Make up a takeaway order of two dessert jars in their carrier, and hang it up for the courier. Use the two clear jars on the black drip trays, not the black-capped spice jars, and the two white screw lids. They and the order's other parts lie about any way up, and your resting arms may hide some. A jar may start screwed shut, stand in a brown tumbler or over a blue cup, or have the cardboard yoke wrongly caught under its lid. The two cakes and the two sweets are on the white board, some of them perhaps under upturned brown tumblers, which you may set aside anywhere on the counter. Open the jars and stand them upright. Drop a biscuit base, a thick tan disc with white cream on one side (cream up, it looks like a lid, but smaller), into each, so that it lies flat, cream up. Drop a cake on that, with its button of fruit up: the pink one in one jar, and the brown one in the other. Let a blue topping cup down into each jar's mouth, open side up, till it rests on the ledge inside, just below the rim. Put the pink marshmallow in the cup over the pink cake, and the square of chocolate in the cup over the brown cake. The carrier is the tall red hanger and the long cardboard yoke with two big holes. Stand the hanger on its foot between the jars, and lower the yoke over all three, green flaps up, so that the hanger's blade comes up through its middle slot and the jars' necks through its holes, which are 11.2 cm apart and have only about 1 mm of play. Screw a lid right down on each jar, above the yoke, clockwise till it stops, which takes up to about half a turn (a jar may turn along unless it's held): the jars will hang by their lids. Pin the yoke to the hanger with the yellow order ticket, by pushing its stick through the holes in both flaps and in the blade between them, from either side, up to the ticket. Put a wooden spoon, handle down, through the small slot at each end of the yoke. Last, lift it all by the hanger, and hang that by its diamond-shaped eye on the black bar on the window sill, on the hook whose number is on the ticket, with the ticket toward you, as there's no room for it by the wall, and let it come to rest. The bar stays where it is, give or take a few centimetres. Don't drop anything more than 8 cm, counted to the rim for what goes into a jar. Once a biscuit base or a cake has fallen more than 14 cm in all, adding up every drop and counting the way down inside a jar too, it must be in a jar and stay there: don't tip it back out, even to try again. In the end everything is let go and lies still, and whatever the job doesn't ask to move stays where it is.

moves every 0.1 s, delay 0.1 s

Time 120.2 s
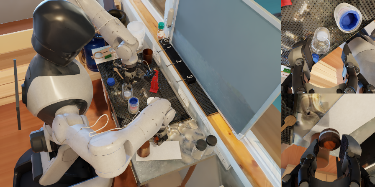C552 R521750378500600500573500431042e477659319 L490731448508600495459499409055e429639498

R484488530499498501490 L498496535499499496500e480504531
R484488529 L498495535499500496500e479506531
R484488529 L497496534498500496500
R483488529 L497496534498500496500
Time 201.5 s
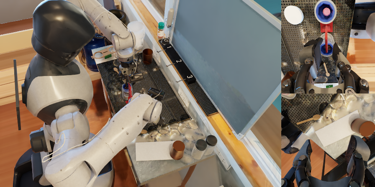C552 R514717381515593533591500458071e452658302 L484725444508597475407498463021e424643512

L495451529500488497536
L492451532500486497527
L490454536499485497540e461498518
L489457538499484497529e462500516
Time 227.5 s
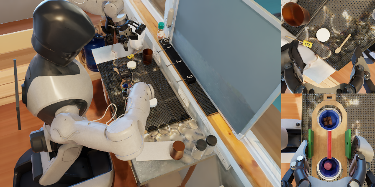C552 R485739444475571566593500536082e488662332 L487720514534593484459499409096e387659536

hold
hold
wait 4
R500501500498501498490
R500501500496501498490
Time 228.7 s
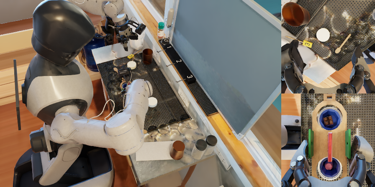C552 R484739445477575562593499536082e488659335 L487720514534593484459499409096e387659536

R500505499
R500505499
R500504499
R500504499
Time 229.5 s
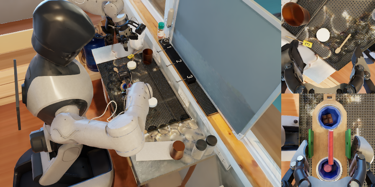C552 R485742445477573564593498537082e489662335 L487720514534593484459499409096e387659536

R500506499
R499507499
R500507500
R500505500
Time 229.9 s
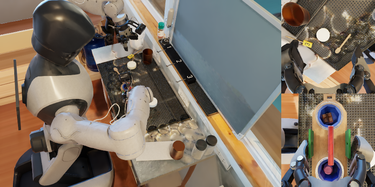C552 R485745444476571566593498536082e490664333 L487720514534593484459499409096e387659536

R500505500
R500506500
R500507500
R500505500e503507499
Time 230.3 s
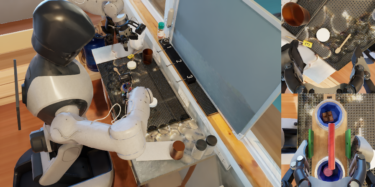C552 R484747444476571566593499536082e491665334 L487720514534593484459499409096e387659536

R500502500e502506498
hold
hold
R501501499
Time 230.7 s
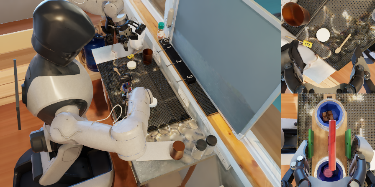C552 R484747445475571566593499536082e491666334 L487720514534593484459499409096e387659536

R501501499
hold
hold
R501501499499500500516
R500501499499500500516
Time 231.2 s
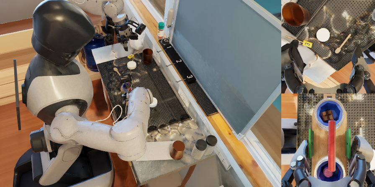C552 R484747444476571566593499536082e491667334 L487720514534593484459499409096e387659536

R500500500500500500514
hold
hold
hold
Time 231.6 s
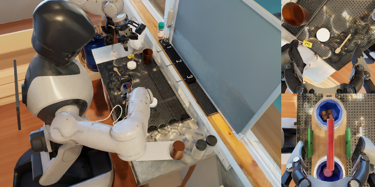C552 R485747444476571566593499536097e491666333 L487720514534593484459499409096e387659536

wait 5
R503486492
R506473484
R515461484496502498500
R518456487492503497500
R524453496488503494489e486473508
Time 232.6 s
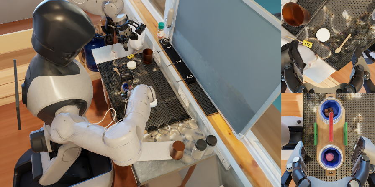C552 R487737439475574562594502535097e486662329 L487720514534593484459499409096e387659536

R526456503484504493489e490469524
R526469507482504493492
R526483507481503492500
R526493507481503493500
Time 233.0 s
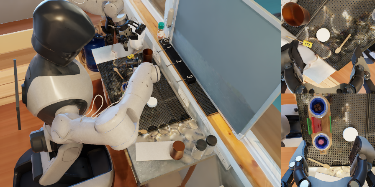C552 R497723439484588545596502529086e482651338 L487720514534593484459499409096e387659536

R526497507481503493500
R527505506481503493500
R527512506481503494500e507504548
R519524505486502496500e512513535
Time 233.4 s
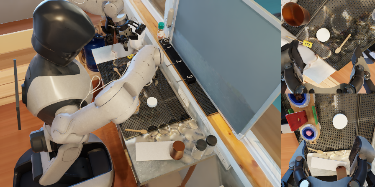C552 R508722441495598520597500524086e482645356 L487720514534593484459499409096e387659536

R510532506493500499500
R507537501494500499500
R508537501494501499500
R504522501496500500500
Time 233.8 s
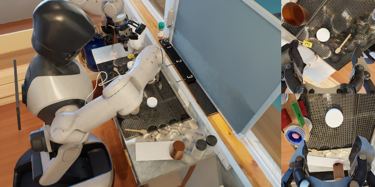C552 R513735443499600508597499522086e486650367 L487720514534593484459499409096e387659536

R504519501497500500500e508512508
R506521502498500499500
R503523501497500500500
R502513501
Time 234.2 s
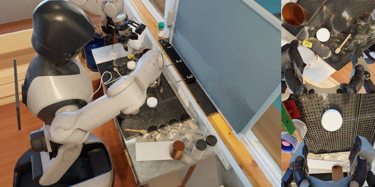C552 R515743443500600504597499522086e489655371 L487720514534593484459499409096e387659536

R502511501498500500500
R503511501
R502512501498500499500
R503509500
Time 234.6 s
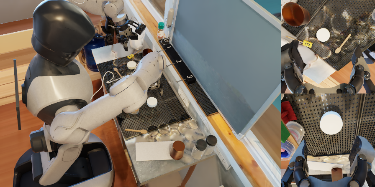C552 R516748443500600501597500522086e490657374 L487720514534593484459499409096e387659536

R502508501
R502507500
R501506500499500500500
R501506500
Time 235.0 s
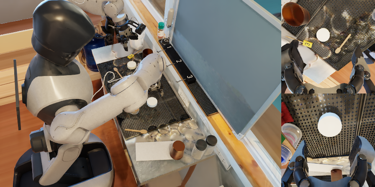C552 R516751443501600500597499522086e490658375 L487720514534593484459499409096e387659536

R502506501498500500500
R502504500
R500502499e503505499
Re503504497
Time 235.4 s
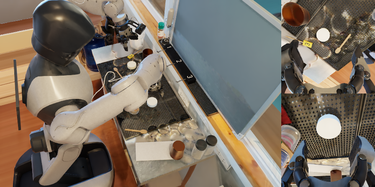C552 R517753444501600499597499522086e491660376 L487720514534593484459499409096e387659536

hold
hold
hold
hold
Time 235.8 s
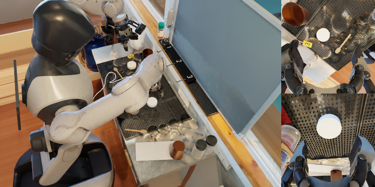C552 R517753444501600499597500522086e491661376 L487720514534593484459499409096e387659536

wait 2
R500510500500502500500
R500517500
R498519500500502500500
R498515501
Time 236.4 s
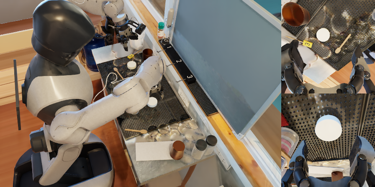C552 R517757443501600498598499520086e492662376 L487720514534593484459499409096e387659536

R498513501
R499511502
R499507502
R500505502
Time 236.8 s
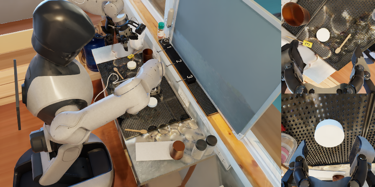C552 R517761443501600498598499519086e493664377 L487720514534593484459499409096e387659536

R500505502e503506498
R500507501e504506498
R499507500
R500506500
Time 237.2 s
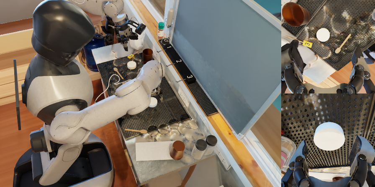C552 R517764443501600498598499519086e494666377 L487720514534593484459499409096e387659536

R500504501
R500502502501501500460
R500501502501501500460
R500500501501500500460
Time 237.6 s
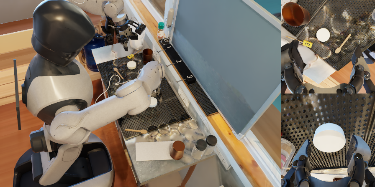C552 R517765443501600498598499519066e494667377 L487720514534593484459499409096e387659536

R500500501501500500460
R500500501501500500460
R500500501500500500460
hold
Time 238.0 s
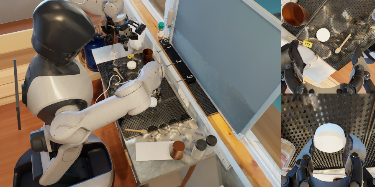C552 R517765443501600499598499519059e494666377 L487720514534593484459499409096e387660537

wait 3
R500486501 L498506493496503494500
R500470501 L496511487492506488500
R502475502 L495509490493504492500
R499475504502504499490 L496507491494504493495
R494470504502507500490 L497508488493506490495
